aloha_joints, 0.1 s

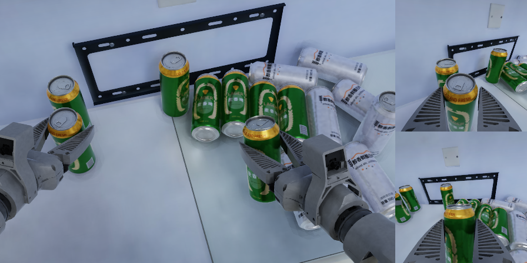R joints 2 -73 -141 -144 64 16 -46, 475 -40 163, 78 47 -41, 48 -87 -8, 69. L joints 125 27 -26 -135 -35 34 -6, 498 340 128, 90 -13 -41, -14 -99 1, 80. Camera 24 36 826, 57 6 -82, 10 -100 0
[2.176, 0.466, -0.446, -2.363, -0.603, 0.599, -0.110, 0.67, 0.030, -1.267, -2.462, -2.516, 1.117, 0.273, -0.808, 0.58]

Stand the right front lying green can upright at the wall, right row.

[2.179, 0.468, -0.448, -2.364, -0.601, 0.602, -0.108, 0.74, 0.030, -1.267, -2.462, -2.516, 1.117, 0.273, -0.808, 0.24]
